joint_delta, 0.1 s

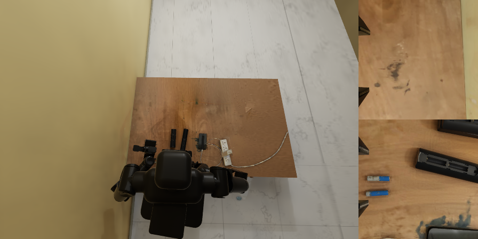R joints 8 -45 71 -121 -76 13 -70, 121 -98 94, 28 2 -96, 6 -100 0, 59. L joints 26 26 -29 -113 85 -33 87, 211 259 95, 3 29 -96, 100 -9 0, 69. Camera 66 -30 1509, 30 1 -95, 2 -100 -1

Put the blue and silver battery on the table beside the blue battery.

R508492491479504504494511 L500500500500500500500501
